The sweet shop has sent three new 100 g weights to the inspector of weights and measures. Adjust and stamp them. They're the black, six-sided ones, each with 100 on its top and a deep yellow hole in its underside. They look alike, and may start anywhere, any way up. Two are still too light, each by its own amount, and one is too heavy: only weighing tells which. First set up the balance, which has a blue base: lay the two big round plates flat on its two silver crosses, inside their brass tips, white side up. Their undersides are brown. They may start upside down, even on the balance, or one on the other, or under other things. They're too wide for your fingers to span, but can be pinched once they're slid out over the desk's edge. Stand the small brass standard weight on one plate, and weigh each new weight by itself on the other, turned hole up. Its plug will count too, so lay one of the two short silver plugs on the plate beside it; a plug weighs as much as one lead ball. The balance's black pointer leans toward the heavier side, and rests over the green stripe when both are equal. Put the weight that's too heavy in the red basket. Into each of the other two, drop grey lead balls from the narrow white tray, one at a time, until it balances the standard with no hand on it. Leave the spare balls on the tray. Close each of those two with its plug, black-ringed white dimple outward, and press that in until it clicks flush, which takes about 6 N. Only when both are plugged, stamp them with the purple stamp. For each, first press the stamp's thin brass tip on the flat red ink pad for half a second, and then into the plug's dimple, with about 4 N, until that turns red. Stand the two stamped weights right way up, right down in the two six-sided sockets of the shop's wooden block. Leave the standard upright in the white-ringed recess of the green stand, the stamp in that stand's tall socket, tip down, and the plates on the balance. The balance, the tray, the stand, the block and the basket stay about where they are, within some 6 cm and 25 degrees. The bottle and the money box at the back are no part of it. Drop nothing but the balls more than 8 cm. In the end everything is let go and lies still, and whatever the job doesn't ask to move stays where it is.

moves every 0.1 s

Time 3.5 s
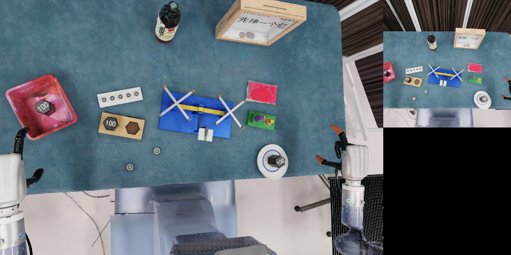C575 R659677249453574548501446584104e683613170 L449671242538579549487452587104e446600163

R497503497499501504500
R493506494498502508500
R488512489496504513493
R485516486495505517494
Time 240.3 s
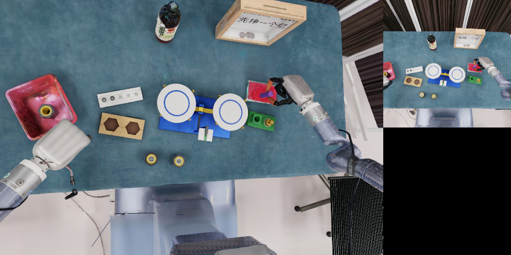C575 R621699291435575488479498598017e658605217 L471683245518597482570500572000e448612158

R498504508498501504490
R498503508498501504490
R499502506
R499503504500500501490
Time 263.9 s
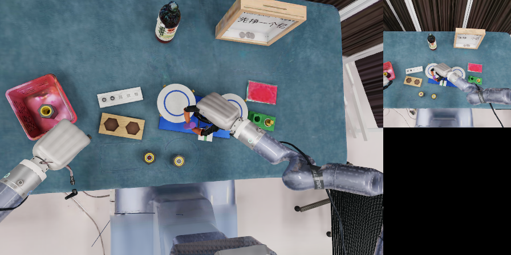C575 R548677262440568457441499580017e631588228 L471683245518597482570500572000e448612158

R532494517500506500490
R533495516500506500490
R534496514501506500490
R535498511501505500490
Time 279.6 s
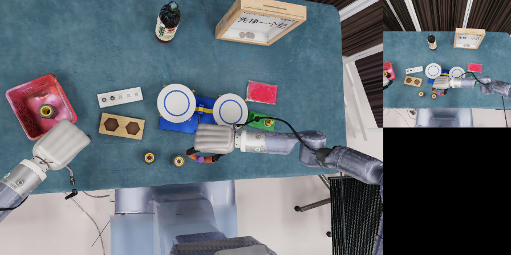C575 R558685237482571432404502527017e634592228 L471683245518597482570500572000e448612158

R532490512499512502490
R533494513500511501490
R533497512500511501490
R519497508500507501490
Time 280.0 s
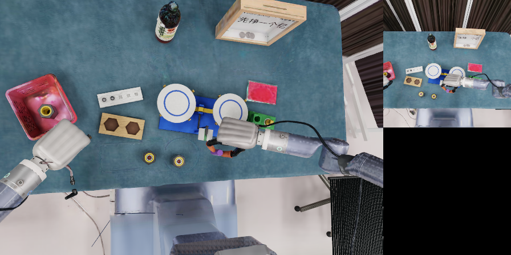C575 R571684242473571435408502540017e645589224 L471683245518597482570500572000e448612158

R520497509500507501490
R526496511500509502490
R533498515500511501490
R520498509500507501490
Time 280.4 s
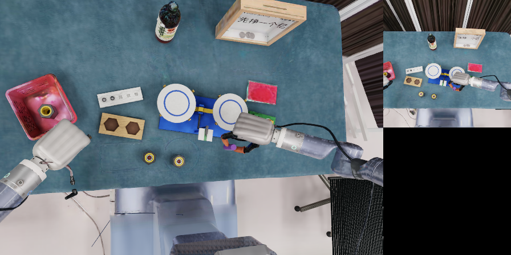C575 R581684246466571438414502550017e651589221 L471683245518597482570500572000e448612158

R519497510500507501490
R526496514500509502490
R533498518501511501490
R521498512501507501490
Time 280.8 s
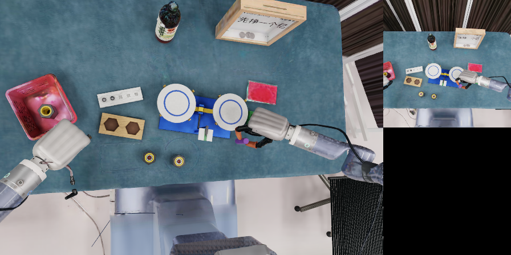C575 R592684251459571443420502560017e656589218 L471683245518597482570500572000e448612158

R519499512501507501490
R524500517501509501490
R532502521500511501490
R519500513500507501490
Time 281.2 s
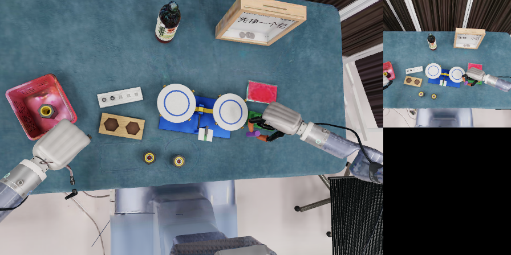C575 R602686256452571447428502569017e660590216 L471683245518597482570500572000e448612158

R517503514501507501490
R521506519501510502490
R526509522501512501490
R515504514501507501490
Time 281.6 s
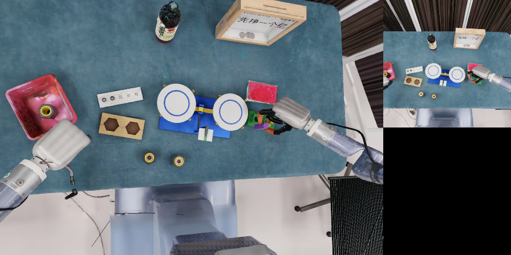C575 R611689263446571454437502577017e662594214 L471683245518597482570500572000e448612158

R510505512501506501490
R510507513501507502490
R511509512500507502490
R508506511500505501490
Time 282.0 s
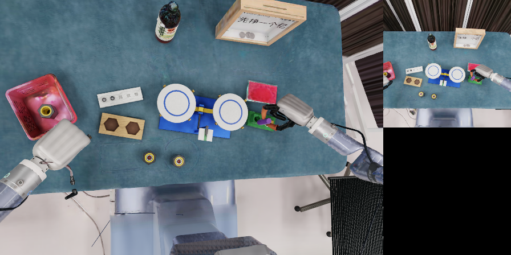C575 R615693267442570459443502582017e663598214 L471683245518597482570500572000e448612158

R506504510501504501490
R504503508501504501490
R503503505501503501490
R501502505
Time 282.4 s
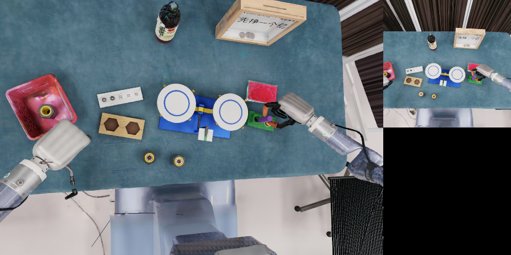C575 R617695269441571461447502585017e663601213 L471683245518597482570500572000e448612158

R501503505
R501503505501502502490
R501504504
R500501503
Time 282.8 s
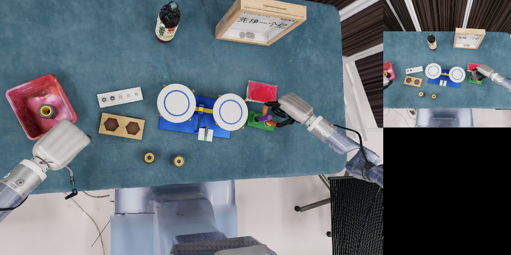C575 R618697270440570462448502586017e663603213 L471683245518597482570500572000e448612158

R498498503
R498497503
R499497503
R499497503
R498497502
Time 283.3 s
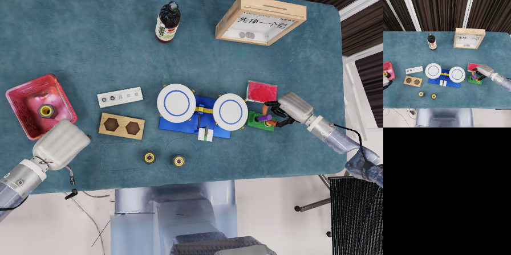C575 R618697270439570463448501586017e663604213 L471683245518597482570500572000e448612158

R499498502
hold
hold
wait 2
R500503500
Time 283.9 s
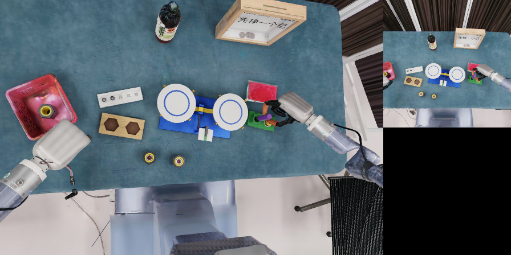C575 R618697271439570463448500586017e663604213 L471683245518597482570500572000e448612158

R500505499
R500506498
R500506499
R500507500
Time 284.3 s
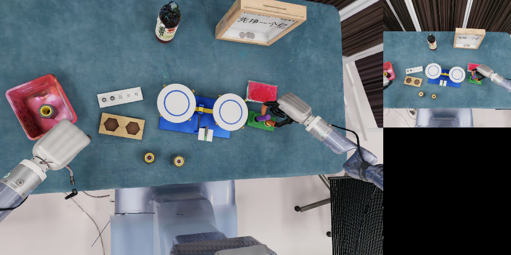C575 R618699270439570463449500586017e663606213 L471683245518597482570500572000e448612158

R500506499
R500505499
R500504500
R500505500
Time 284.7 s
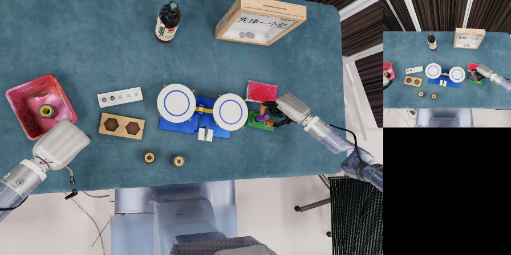C575 R618701271439570463449500586017e662608213 L471683245518597482570500572000e448612158

R500506499
R501507499
R501508499
R500507499
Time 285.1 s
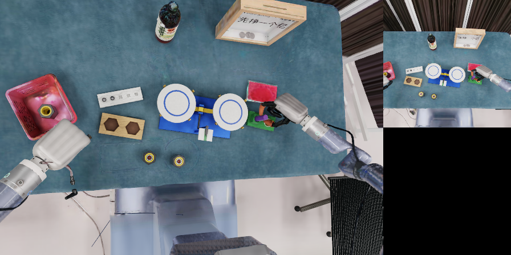C575 R618704271439570463449500586017e662611213 L471683245518597482570500572000e448612158

R500504498
hold
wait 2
R501501500500500499514
R500501500500500499506
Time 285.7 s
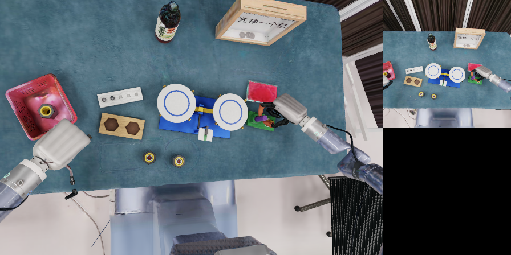C575 R618704270439570463449500586017e662611213 L471683245518597482570500572000e448612158

hold
hold
hold
hold
R501499501500500500514
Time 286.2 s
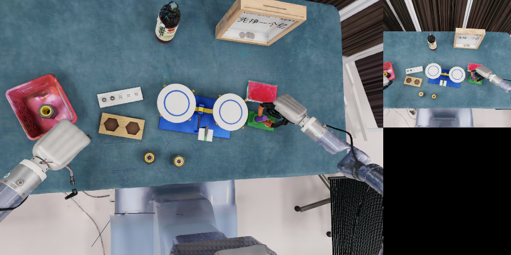C575 R618704270439570463449501586019e662611213 L471683245518597482570500572000e448612158

R501498501500500500514
R501498501500500500509
R501500500500500500505
hold
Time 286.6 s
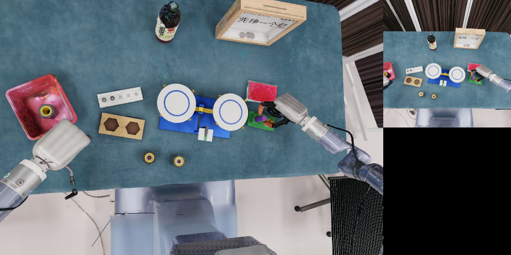C575 R618704270439570463449500586026e662610213 L471683245518597482570500572000e448612158

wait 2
R503492501 L508504499497499497514
R506484502 L517507498494499494506
R515476500503498497500 L526510497492499492505
R522474495505496494500 L529511497491498490507
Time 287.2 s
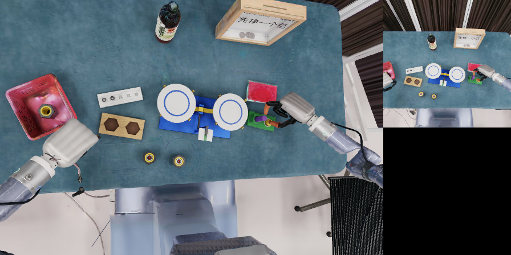C575 R622697270442573463447500585026e664604212 L478686244528592474568500573005e448614161

R520479495504497495500 L524509497493499492500
R522485490504497494500 L522509498494499493517
R526487483506495491500 L524510498493498492517
R530487481507495491500 L526511497492499491509
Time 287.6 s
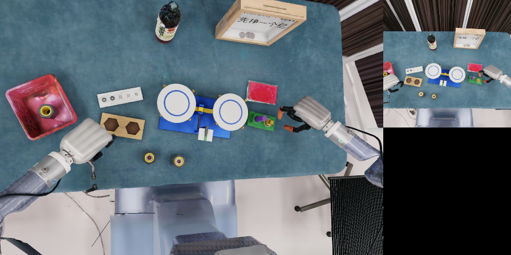C575 R632691266453581466441499581026e668596208 L489690243540585466567499575018e449617165

R529488481507496491500 L526511497492499491518
R529490479506495491500 L527511496492499491518
R528490478506495492500 L526511496492499491510
R528490479507495491500 L526511496492499491516
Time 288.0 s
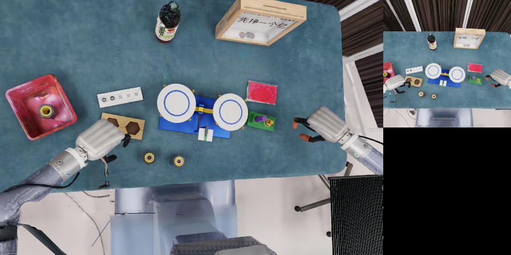C575 R644687258467590473434499575026e672589202 L499694242551575458565499576036e451622169

R528490478507495491500 L528511496491499491515
R527490479506496491500 L527510496492499491508
R521493483504497494500 L524511496493499492506
R514495488503498496500 L521512495493499493506
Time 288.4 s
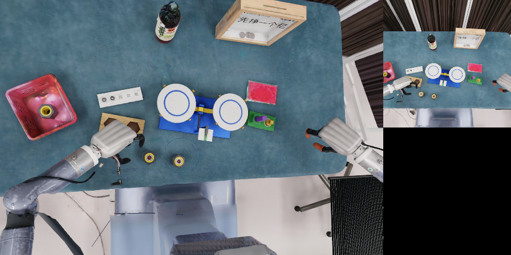C575 R653684251478595479429500571026e675585197 L509699241561563451563499577046e454628173

R511496492503498496500 L518510495494499494505
R509497493502499497500 L514508496495499495500
R506498495 L510506498497499496500
R503499497 L508505498497500497500
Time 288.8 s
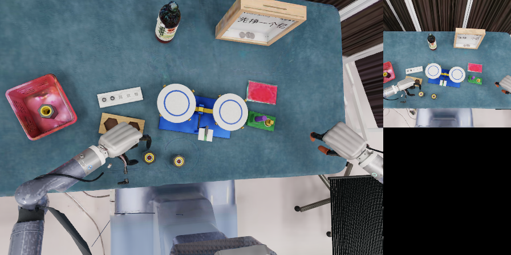C575 R656683248482596481428500570026e675584195 L514702240565555448562500578047e457632175

L507505497498500497500
L506505498498500498500
L506505498498500498500
L506504498498500498500
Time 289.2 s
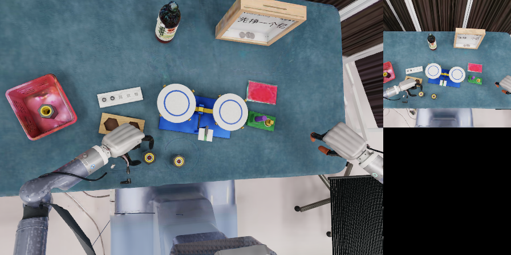C575 R656683248482596481428500570026e675584195 L517704239567552447562500578047e459634176

L506504497498500498500
L504503498
L502502499
hold
